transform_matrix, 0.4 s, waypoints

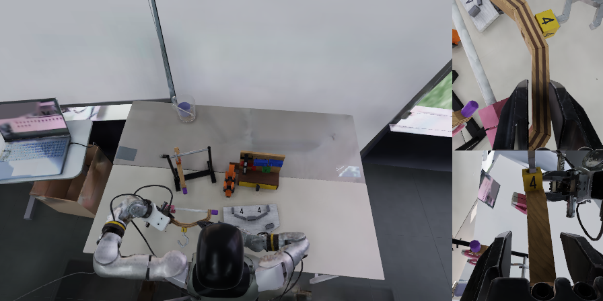R 185 88 146, 29 95 10, -35 1 94, 40. L 186 197 155, 1 -58 -82, -83 45 -33, 14. Camera -90 -17 1136, 51 2 -86, 4 -100 0
right matrix: -0.889 -0.352 0.291 0.185 0.308 0.008 0.951 0.088 -0.337 0.936 0.102 0.146; gripper: 0.040
left matrix: -0.559 -0.829 0.008 0.186 -0.680 0.453 -0.576 0.197 0.474 -0.328 -0.817 0.155; gripper: 0.014

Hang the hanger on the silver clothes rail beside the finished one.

right matrix: -0.891 -0.350 0.288 0.184 0.306 0.004 0.952 0.089 -0.334 0.937 0.104 0.146; gripper: 0.026
left matrix: -0.552 -0.834 0.016 0.186 -0.688 0.444 -0.574 0.196 0.472 -0.328 -0.819 0.155; gripper: 0.000
